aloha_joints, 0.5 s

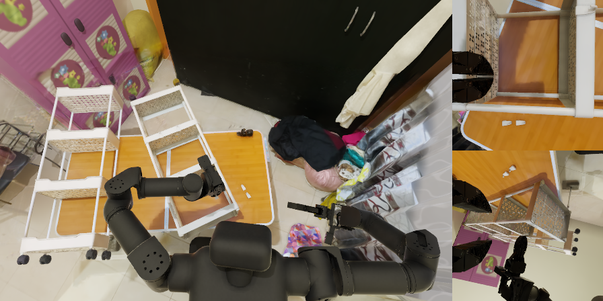R joints 14 -96 33 -106 69 -21 -54, 270 -255 291, 24 94 -26, -16 30 94, 46. L joints -76 46 -98 -127 161 -21 80, 324 90 246, -2 -1 -100, 46 -89 0, 3. Camera 46 45 1427, 39 0 -92, 3 -100 1
[-1.325, 0.796, -1.710, -2.210, 2.805, -0.360, 1.401, 0.03, 0.240, -1.667, 0.573, -1.846, 1.200, -0.369, -0.946, 0.44]

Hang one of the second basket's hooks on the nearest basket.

[-1.381, 0.685, -1.864, -2.379, 2.747, -0.655, 1.396, 0.00, 0.240, -1.667, 0.573, -1.846, 1.200, -0.369, -0.946, 0.44]
